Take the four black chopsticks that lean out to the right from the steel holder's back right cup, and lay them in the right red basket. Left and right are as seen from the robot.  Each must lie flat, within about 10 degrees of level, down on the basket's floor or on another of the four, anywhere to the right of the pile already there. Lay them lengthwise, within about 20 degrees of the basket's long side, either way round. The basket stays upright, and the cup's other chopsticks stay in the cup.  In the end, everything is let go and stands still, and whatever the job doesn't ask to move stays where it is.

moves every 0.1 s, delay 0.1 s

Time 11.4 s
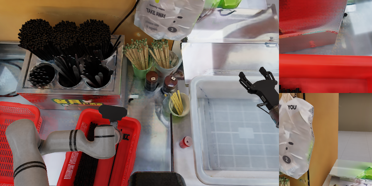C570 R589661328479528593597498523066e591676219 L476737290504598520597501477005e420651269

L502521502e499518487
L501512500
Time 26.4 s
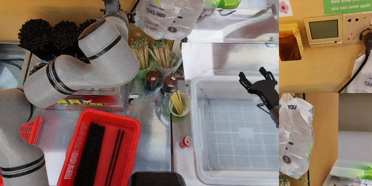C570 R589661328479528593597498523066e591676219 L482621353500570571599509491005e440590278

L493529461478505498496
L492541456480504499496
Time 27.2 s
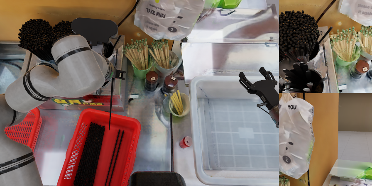C570 R589661328479528593597498523066e591676219 L475658319504594533598502481005e426603279

L488555459489502502496
L489555459489502501496
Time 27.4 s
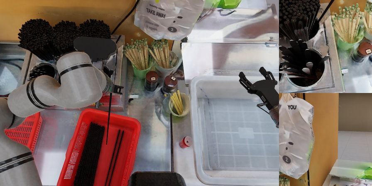C570 R589661328479528593597498523066e591676219 L473669310503597526598502479005e422609279

L489552461489501501496
L490548463490501502496
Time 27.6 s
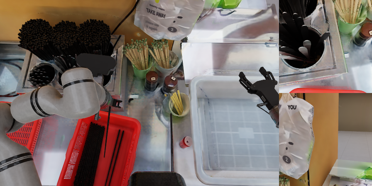C570 R589661328479528593597498523066e591676219 L471680302503598518598501478005e420616278

L493536473493501501496
L496525481495501500496
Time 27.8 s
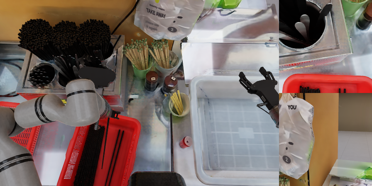C570 R589661328479528593597498523066e591676219 L470688296502599513597501477005e418620278

L498512492
L500504497
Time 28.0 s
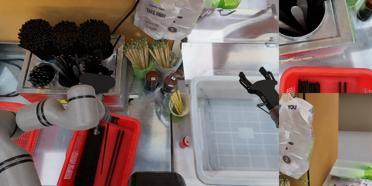C570 R589661328479528593597498523066e591676219 L469691294502599510597500477005e417622277

hold
hold
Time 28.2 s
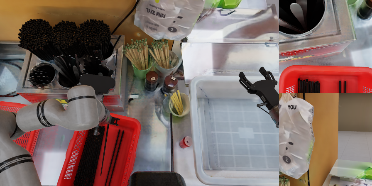C570 R589661328479528593597498523066e591676219 L469691294502599510597500477005e417623277

hold
L499507496
L498513491
L496523484498500501496
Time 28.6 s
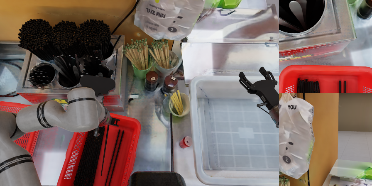C570 R589661328479528593597498523066e591676219 L469693293502599511597500477005e416624277

L496530480
L496536479
